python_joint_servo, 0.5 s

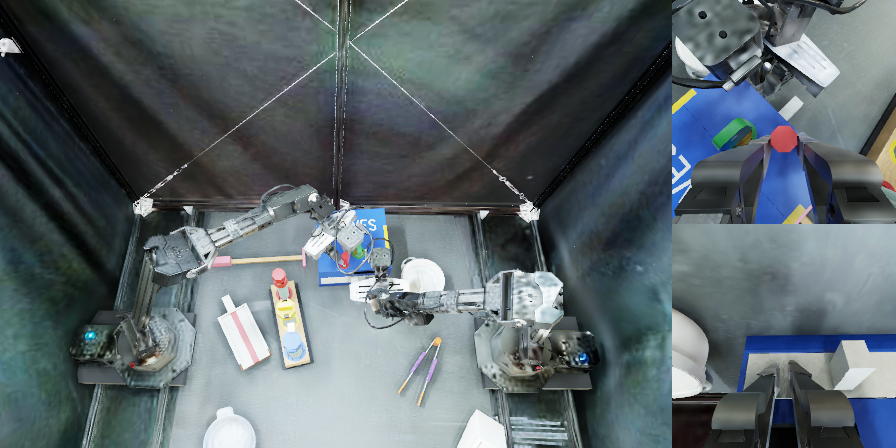R joints -11 15 27 -47 48 109, 182 -106 53, 57 5 -82, -7 100 1, 4. L joints 35 29 -21 -31 75 80, 208 -18 167, -34 -40 -85, -76 65 0, 20. Camera -223 13 1228, 44 -1 -90, 1 -100 2
right.servo_j([-0.190, 0.258, 0.473, -0.818, 0.838, 1.896])
right.gripper.move(0.004)
left.servo_j([0.604, 0.504, -0.364, -0.543, 1.301, 1.400])
left.gripper.move(0.020)

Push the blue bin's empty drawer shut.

left.servo_j([0.603, 0.520, -0.314, -0.550, 1.257, 1.428])
left.gripper.move(0.000)
